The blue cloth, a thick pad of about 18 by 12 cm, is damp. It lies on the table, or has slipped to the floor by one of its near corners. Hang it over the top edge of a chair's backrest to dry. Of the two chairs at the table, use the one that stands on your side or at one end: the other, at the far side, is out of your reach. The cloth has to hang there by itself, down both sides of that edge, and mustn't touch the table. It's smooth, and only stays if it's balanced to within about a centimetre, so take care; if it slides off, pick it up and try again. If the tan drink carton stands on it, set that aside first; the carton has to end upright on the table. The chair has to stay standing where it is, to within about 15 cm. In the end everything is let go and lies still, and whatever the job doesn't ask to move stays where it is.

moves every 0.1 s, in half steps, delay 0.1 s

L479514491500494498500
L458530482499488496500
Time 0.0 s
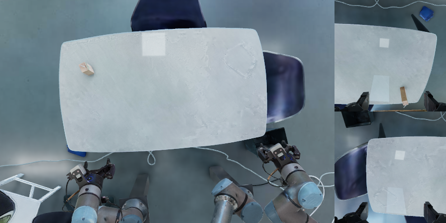C589 R617779221495588547401501488087 L434778203493587548401498489088

L418558466499476494500
L385580453499468492500
L359598442497460490500
L342610435498456488500
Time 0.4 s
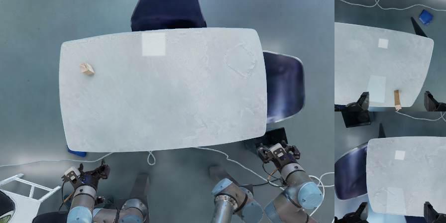C589 R617779221495588547401501488087 L426784199491588547402500481088

L332616430498452488500
L328620429498452488500
L327622427498450488500
L325622425498450488500
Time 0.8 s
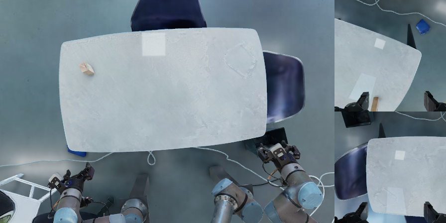C589 R617779221495588547401501488087 L406798192487589544408505462088

L325622425498450486500
L325622425498450486500
L325624425498450486500
L325624425498450486500
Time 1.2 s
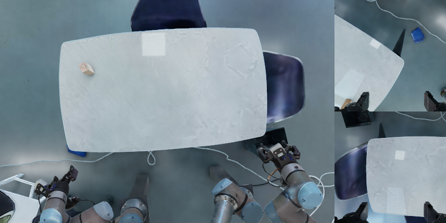C589 R617779221495588547401501488087 L385812183483590540418509444088

L325624425498450488500
L327624423498450488500
L329628425498450488500
L331632426498450486500
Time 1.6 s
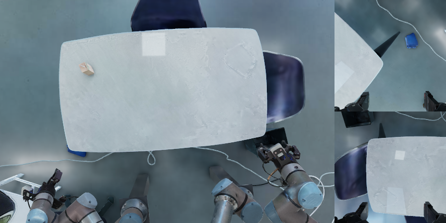C589 R617779221495588547401501488087 L364827175480591535432513428088

L338640431498448486500
L346650434498446486500
L361664440498446486500
L372676446500444486500
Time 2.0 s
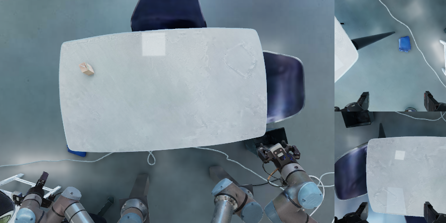C589 R617779221495588547401501488087 L345843167479593530450515415088

L392688452502444486500
L407698459504444486500
L428708468506444489500
L445714474508444489500
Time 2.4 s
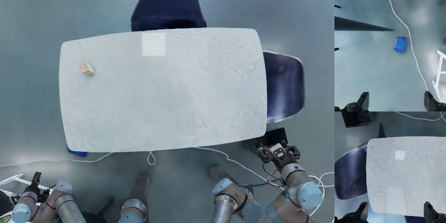C589 R617779221495588547401501488087 L331865161478594525471518406088

L464718481508446489500
L480722487508448489500
L491724491508448489500
L499726496508450489500
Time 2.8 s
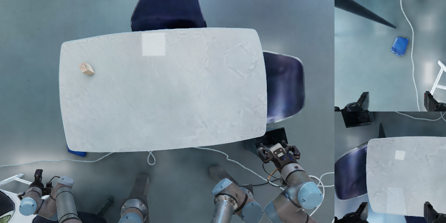C589 R617779221495588547401501488087 L325894159477595523497523403088

L506726499509450491500
L508724503509450491500
L511724508509450491500
L515724510509450493500
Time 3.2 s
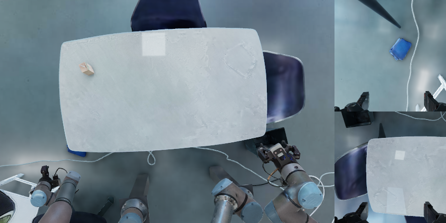C589 R617779221495588547401501488087 L326918159476595521516525405088

L516724512511450493500
L518724513511450495500
L522724515513450496500
L524724518512450498500
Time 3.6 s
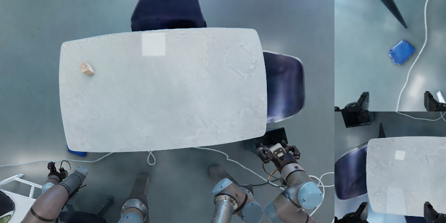C589 R617779221495588547401501488087 L327945160474595520536529411088

L527724520512450498500
L529722522512450498500
L529722522512450498500
L531722523512450498500
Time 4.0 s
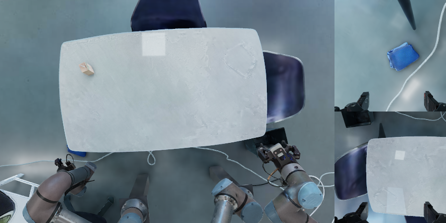C589 R617779221495588547401501488087 L330971163471594519554532422088

L531722523514450498500
L531722525514450498500
L531722525514450498500
L531722525512450498500
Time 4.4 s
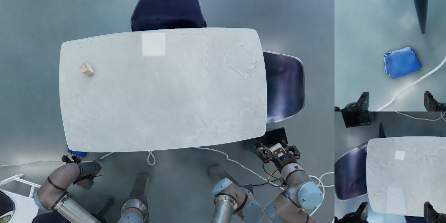C589 R617779221495588547401501488087 L333998166468593518569536437088

L529710522512452498500
L529700520510454497500
L526668516508462499500
L522640513508468499500
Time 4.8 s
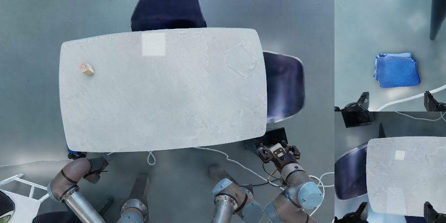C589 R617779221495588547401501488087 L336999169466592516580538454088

L515594508506478499500
L510558503504486501500
L506532501502492500500
L504516501
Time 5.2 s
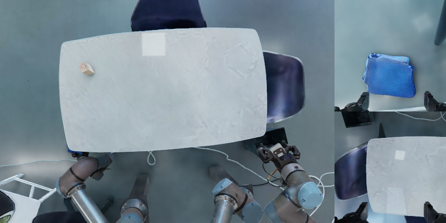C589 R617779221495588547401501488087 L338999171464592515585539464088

L502508500
L502504500
hold
hold
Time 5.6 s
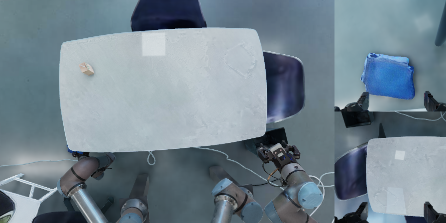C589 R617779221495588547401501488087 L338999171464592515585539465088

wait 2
L494524499
L490548501
L484580502
L477602503
L479606503500502500500
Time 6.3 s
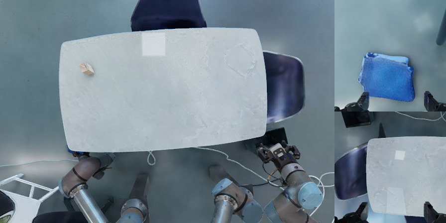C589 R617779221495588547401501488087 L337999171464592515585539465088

L479604503
L484592502
L488584502
L492568501
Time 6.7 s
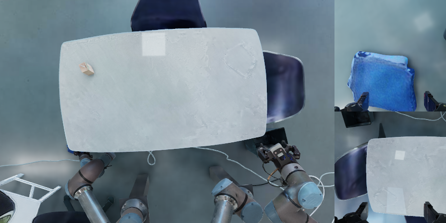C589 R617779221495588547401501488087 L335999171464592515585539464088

L494556501
L498538500
L498524500
L498512500500500498460
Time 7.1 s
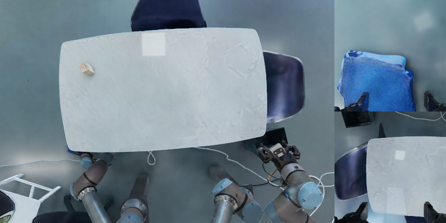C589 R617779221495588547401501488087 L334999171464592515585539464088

L498506500500500498460
L500502500500500500460
hold
L500500500500500500460
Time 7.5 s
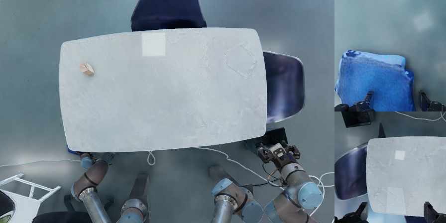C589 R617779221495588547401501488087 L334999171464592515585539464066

L500500500500500500460
L500500500500500500460
L500500500500500500460
L500500500500500500460
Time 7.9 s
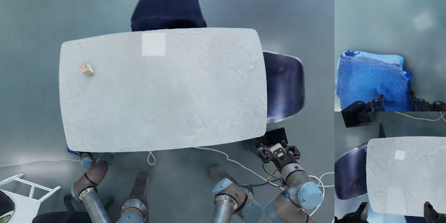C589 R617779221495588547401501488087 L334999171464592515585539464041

L500500500500500500460
L500500500500500500460
hold
hold
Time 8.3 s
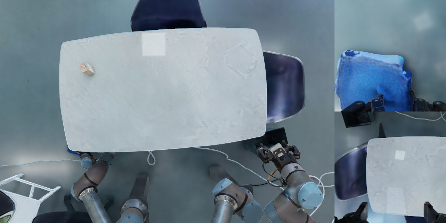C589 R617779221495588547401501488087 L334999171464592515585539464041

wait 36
L492468503
L483438506
L474400510
L464372515
L464350513
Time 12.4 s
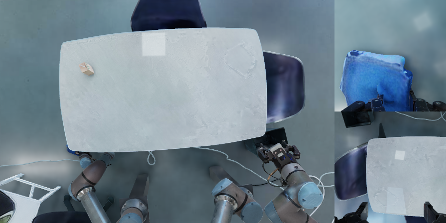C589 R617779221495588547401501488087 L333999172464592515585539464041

L464336511
L465312505502502500490
L468290499502504500490
L471272494
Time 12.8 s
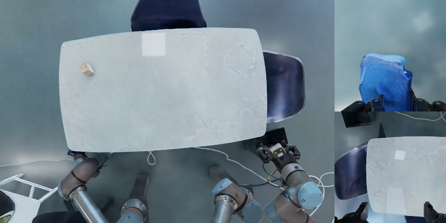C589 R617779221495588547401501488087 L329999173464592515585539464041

L471260490500506500490
L474252486500506500490
L474248484500506500490
L474248484500506500490
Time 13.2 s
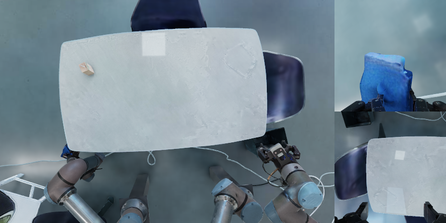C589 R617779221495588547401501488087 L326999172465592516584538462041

L476246484500506500490
L476246484500506502490
L478248483500506500490
L478248485500506500490
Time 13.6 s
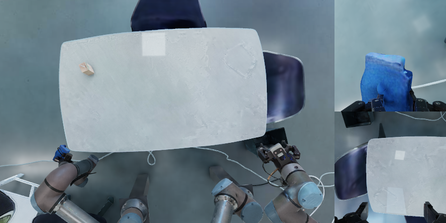C589 R617779221495588547401501488087 L322982170465592516583538460041

L480248485502506500490
L482248485502506500490
L486248488502506500490
L488248488500506500490
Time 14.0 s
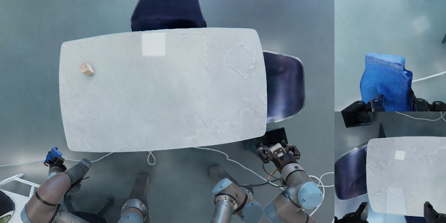C589 R617779221495588547401501488087 L320952169466592518582538458041

L491248491500506500490
L493246491500506500490
L495246493500506500490
L497246493500506502490
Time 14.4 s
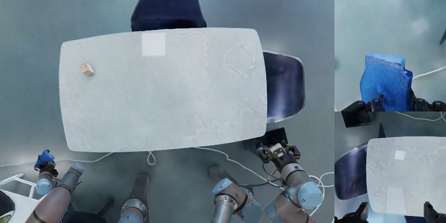C589 R617779221495588547401501488087 L318922168466592518581538456041

L499248494500506502490
L503248496500506500490
L505248497
L514248502500506500490
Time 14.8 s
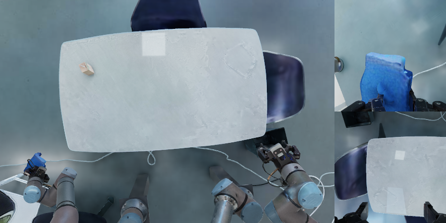C589 R617779221495588547401501488087 L318892167467592519580538454041

L519248507502506500490
L544258518502508500490
L568266532502508500490
L606296549500508500490
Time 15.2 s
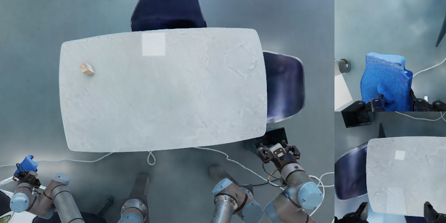C589 R617779221495588547401501488087 L320863168467592520579538452040

L636320564500508502490
L669364578500508502490
L692402588500508502490
L709440596500506500490
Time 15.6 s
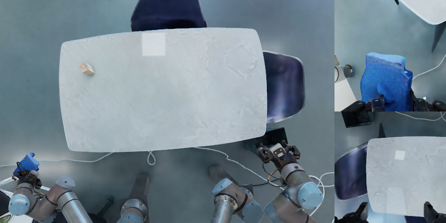C589 R617779221495588547401501488087 L334840176468592521577539449040

L716468599500506500490
L722488602500506500490
L724500602500506500490
L724506602500506500490
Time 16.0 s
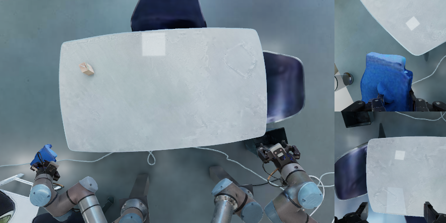C589 R617779221495588547401501488087 L360835188468592522576538447040

L724508602500506500490
L724510604500506500490
L724510604502506500490
L726510605502506500490
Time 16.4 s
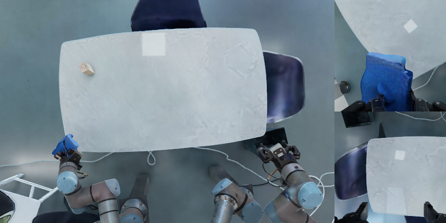C589 R617779221495588547401501488087 L387836201469592523574538445040

L726510605502506502490
L726510605500506502490
L726510605500506502490
L726510605500506500490
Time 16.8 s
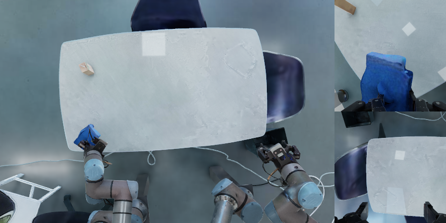C589 R617779221495588547401501488087 L414837214469592524573539443040

L728510605500506500490
L728510605500506500490
L727510607500506500490
L727510607500506500490
